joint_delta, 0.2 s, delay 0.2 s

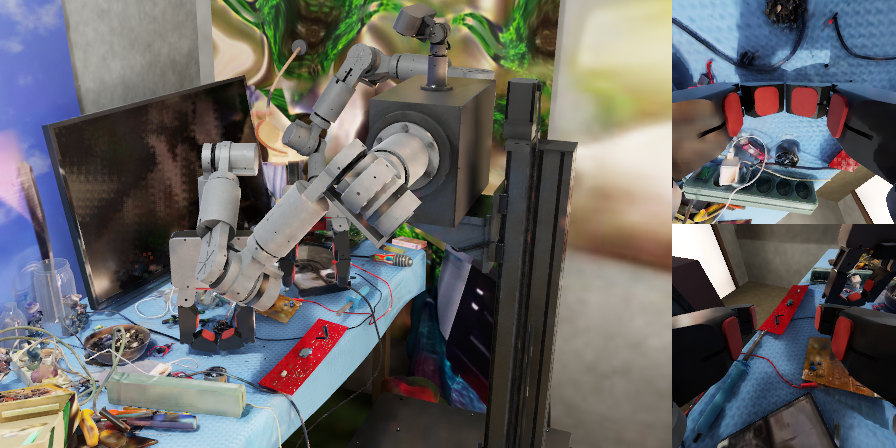R joints 1 81 111 65 -143 -64 37, 267 18 105, -33 82 -47, 93 37 0, 106. L joints -130 -85 145 -103 -40 119 -4, 397 255 -6, 0 0 -100, -93 -37 0, 0. Camera -420 1593 866, 35 -87 -34, -93 -37 0

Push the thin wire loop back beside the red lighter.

L502500502503503497503500
